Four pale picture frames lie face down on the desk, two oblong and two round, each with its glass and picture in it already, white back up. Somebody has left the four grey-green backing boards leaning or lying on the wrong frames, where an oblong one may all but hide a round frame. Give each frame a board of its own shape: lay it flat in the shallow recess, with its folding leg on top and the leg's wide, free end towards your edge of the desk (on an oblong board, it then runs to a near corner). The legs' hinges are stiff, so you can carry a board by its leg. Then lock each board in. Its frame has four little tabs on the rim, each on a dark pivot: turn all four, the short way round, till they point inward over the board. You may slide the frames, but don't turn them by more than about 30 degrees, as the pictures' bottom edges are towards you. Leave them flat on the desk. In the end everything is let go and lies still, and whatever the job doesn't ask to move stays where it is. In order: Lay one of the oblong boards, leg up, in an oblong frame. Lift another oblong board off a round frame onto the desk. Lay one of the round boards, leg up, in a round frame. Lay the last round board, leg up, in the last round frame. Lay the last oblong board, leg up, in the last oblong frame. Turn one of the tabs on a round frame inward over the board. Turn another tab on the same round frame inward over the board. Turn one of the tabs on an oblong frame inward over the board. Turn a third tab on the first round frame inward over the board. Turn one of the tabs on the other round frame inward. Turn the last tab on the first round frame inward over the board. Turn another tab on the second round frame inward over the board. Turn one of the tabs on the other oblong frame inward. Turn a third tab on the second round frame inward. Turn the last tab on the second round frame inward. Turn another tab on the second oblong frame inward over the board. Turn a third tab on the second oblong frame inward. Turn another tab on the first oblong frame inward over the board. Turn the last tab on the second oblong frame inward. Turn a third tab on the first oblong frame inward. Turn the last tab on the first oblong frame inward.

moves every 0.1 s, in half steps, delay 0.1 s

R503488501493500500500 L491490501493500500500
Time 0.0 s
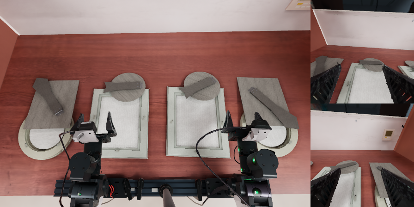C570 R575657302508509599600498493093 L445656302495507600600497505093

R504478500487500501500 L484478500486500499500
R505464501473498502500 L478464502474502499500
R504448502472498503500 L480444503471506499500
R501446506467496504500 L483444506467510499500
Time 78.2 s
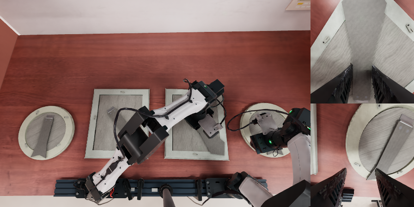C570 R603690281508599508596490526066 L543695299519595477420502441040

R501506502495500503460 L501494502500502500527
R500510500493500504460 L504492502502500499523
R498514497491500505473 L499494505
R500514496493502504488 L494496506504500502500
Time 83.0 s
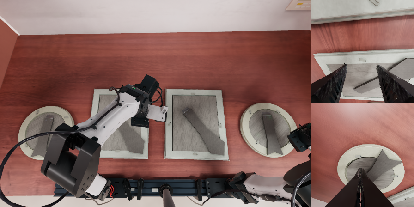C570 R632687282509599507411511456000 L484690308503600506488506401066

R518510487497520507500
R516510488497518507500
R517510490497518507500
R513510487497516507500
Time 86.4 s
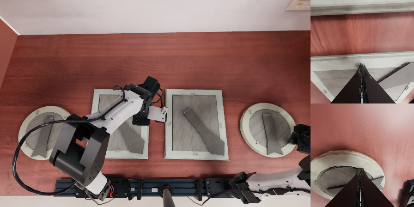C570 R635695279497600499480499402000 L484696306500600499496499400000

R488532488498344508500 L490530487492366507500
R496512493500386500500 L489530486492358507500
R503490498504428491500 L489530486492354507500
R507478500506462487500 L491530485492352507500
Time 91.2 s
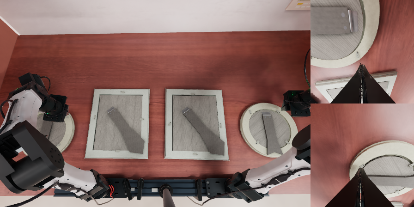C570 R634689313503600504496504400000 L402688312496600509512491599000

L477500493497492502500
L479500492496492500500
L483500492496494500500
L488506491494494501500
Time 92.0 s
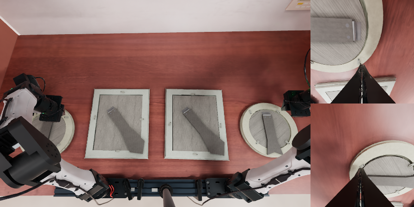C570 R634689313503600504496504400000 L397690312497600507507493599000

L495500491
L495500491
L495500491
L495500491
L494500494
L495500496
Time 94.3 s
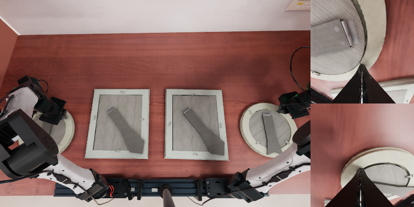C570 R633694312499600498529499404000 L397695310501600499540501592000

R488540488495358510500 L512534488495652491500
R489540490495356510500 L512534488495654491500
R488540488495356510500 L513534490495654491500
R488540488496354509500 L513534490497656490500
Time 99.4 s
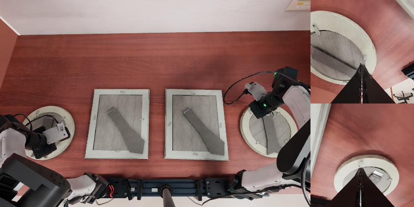C570 R603691314503600505588495548000 L392691279496600504551506414000

R495546484483500506500 L513540490488500484500
R496550482481500507500 L516544488485500483500
R498540485484542505500 L513532490488456488500
R499534487486584504500 L509526492489412490500
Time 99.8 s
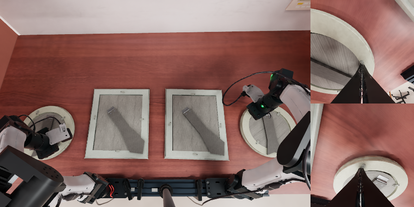C570 R602694312501600500588499547000 L394695278501600500553500415000

R497534488486618504500 L508526490490376492500
R497534488486636504500 L508526490490356492500
R496534486486646504500 L510526489489348493500
R496534486486650504500 L510526489488344491500
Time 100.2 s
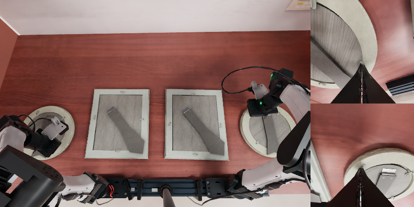C570 R602694312501600500600499498000 L394695278501600501589499453000

R496534486486652504500 L510526489488340491500
R496534486486652504500 L511526487488340491500
R494534487486652504500 L511526487488338491500
R494534487486654504500 L512526486488338491500
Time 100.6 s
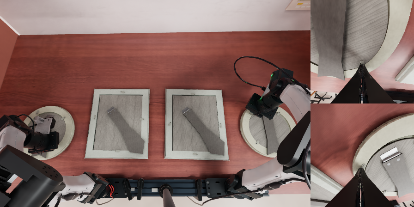C570 R602694312501600500574499433000 L394695279501600502596499526000

R494534487486654504500 L506508491495382496500
R494534487486654504500 L500488496501426502500
R494534487486654504500 L497474499504462507500
R494534487486654504500 L492462502507480512500
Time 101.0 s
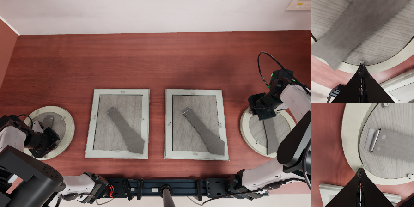C570 R602694312501600500511500401000 L394695279499600502569499572000

R499512494495612503500 L480464503505496511500
R501492502503570501500 L471472499499508505500
R503478505506536499500 L448482499495522503500
R505466509512520497500 L421484506496536505500
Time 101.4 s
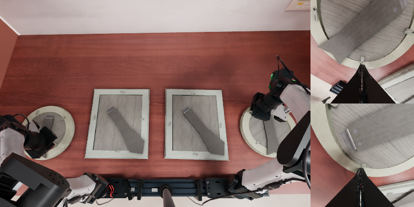C570 R602694312500600501461501408000 L392690279495600505568499573000

R486462504510502497500 L414494505493544504500
R466468497505488497500 L416498504492550502500
R438484491499476498500 L420498504492550502500
R422496487498468497500 L425498504493548504500
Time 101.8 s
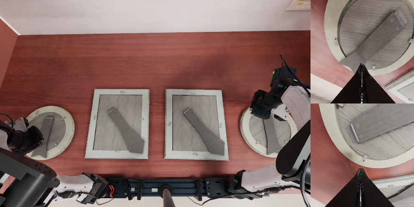C570 R598689314501600508461508408000 L379688280495600505580501560000

R429500487498470497500 L438498502493540504500
R430500484498470497500 L440500501493538504500
R429498487498468497500 L437500501493538504500
R433498489498470497500 L439502500494536501500
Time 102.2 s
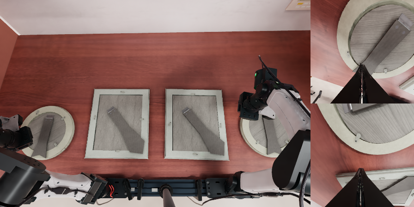C570 R585689311499600507478507403000 L370688281494600505591503542000

R432498492500468496500 L445504498494534501500
R430500489500468496500 L449506501494532501500
R434500488500470496500 L456508501494528501500
R434498491500470496500 L467510499495518499500
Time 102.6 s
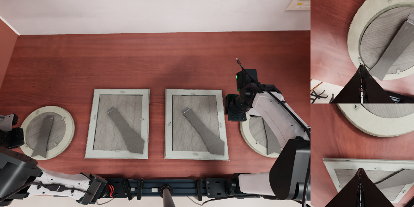C570 R571688310498600507496506400000 L362688281493600505596505527000

R432498492501468495500 L480514498493512497500
R436500492501470495500 L486514497495506499500
R435500490501470495500 L489512497
R432500492501468495500 L491508496
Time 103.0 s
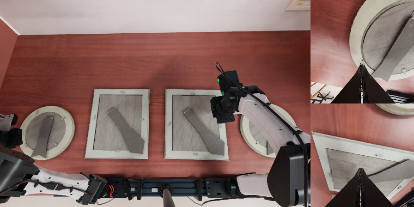C570 R559688308496600506514507401000 L360689281494600505598504521000

R438500493501470495500 L491508496
R437500496501470495500 L491508496
R432500499503468493500 L491506496
R434498503504470495500 L492502495
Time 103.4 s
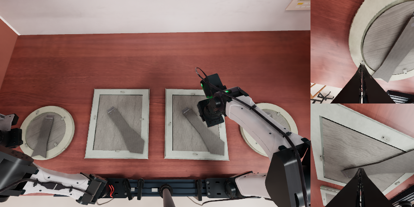C570 R547688305495600506531507405000 L360690281495600504598504520000

R430498508504470495500 L493500497
R426498510504468495500 L495500496
R431500509503470493500
R429500510503468493500
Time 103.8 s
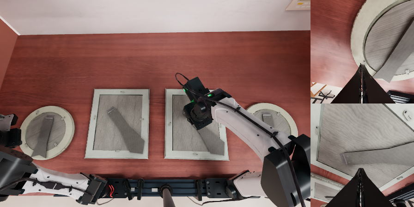C570 R534688303494600505548508413000 L359690281494600503598505520000

R431500509503470493500
R437500508503472493500
R459502509503480493500
R466502509503482493500
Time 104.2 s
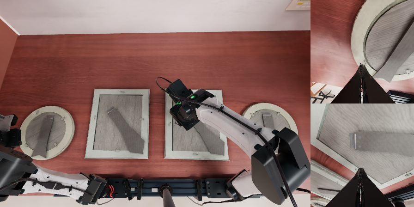C570 R522688303492600506561509422000 L359690281494600503598505521000

R468504510503484493500
R467504508503484493500
R475504508500486493500
R480504510500490493500
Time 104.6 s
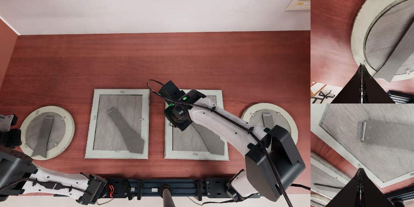C570 R517688302492599505568510427000 L359690281494600503598505521000

R481504511501490495500
R483506506500490493500
R488504507500492493500
R491510508500494493500
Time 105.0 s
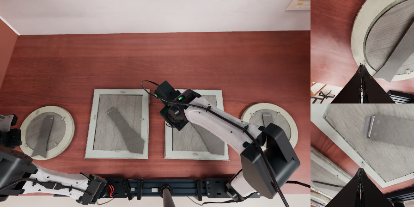C570 R514688302491599505571510430000 L359690281494600503598505521000

R495514508499496491500
R495514508499496491500
R496508509500498493500
R497504511501498495500
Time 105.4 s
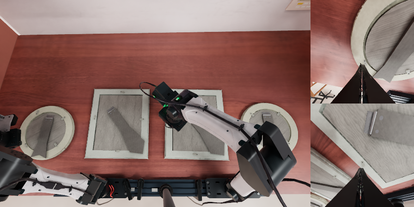C570 R513689302492600504572508431000 L359690281494600503598505521000

R497502511501498495500
R499502510501498495500
R497502511501498495500
R501504509501498495500
R503504505
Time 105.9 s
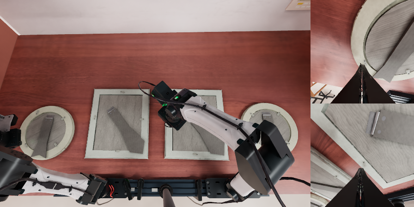C570 R512689303493600504572508432000 L359690281494600503598505521000

R504502502
hold
hold
hold
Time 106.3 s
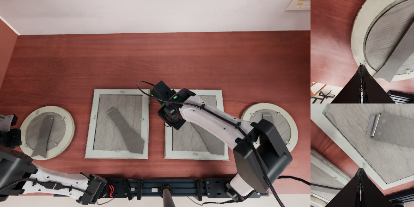C570 R513690303495600504573507432000 L359690281494600503598505521000

hold
hold
R502516496495500496500 L504516500499500494500
R502532492493500492500 L508532498497500490500
R504536491490500492500 L508534498497500490500
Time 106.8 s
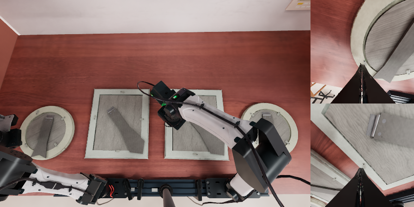C570 R513691303496600503573505432000 L359691281496600502598504521000

R505530492493500492500 L506528499498500492500
R508532493493500492500 L510532497497500490500
R510538489490500492500 L513542494495500489500
R510536489490460492500 L511536495495458489500
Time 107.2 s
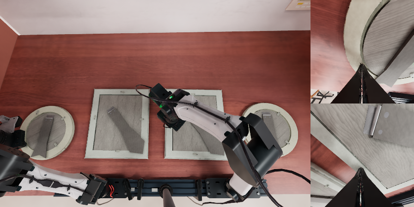C570 R513695302500600499574500432000 L360695280500600500598500521000

R512536488490418495500 L514536496497418490500
R513536487491382496500 L513536494495384491500
R512536488491366496500 L514536496495366491500
R512536488491358496500 L513536494495356491500
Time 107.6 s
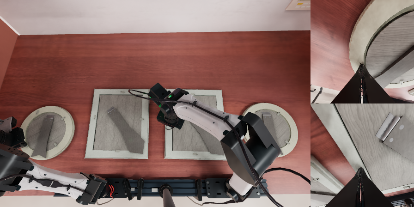C570 R514695302501600498593498463000 L361695280501600500585499552000

R511536487489354497500 L513536494493352492500
R509536488489350497500 L513536494494350494500
R509536488490350499500 L512536493494348494500
R509536488490350499500 L512536493493348492500
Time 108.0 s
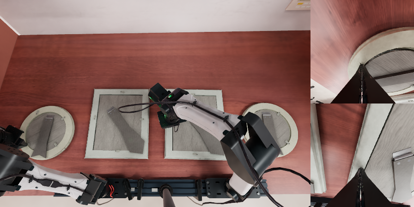C570 R514695302503600499594498533000 L361695281502600500532499595000

R508536486490350499500 L512536493493348492500
R508536486488348500500 L504512495497390499500
R508536486488348500500 L499488498501430506500
R501514490495390503500 L496476500503464510500
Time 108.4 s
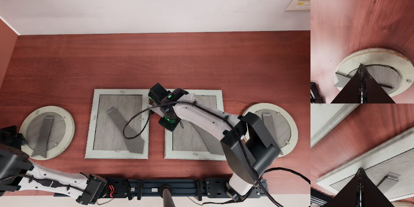C570 R514695303504600500548499588000 L360695282502600500471500596000

R496492498502434508500 L494462501506480513500
R493478500506468510500 L501454521505488511500
R489466502510484513500 L507448542505492509500
R499460491510488513500 L510458566504494507500
